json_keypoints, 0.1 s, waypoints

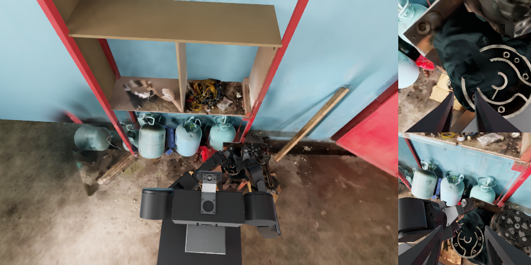R 343 -180 282, 75 33 -57, 40 -92 0, 51. L 394 -129 76, 34 -36 -87, -73 -69 0, 25. Camera -143 40 1389, 49 1 -87, 6 -100 2
{"right": {"points": [252.9, -219.3, 350.5, 328.8, -147.2, 282.0, 357.3, -212.1, 282.1]}, "left": {"points": [353.4, -86.4, 181.0, 377.5, -144.7, 76.5, 410.2, -113.8, 76.4]}}

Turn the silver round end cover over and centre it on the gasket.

{"right": {"points": [252.5, -219.1, 349.7, 328.4, -147.1, 281.2, 356.8, -211.3, 281.2]}, "left": {"points": [352.6, -85.0, 177.9, 377.1, -143.6, 73.6, 410.0, -112.5, 73.6]}}
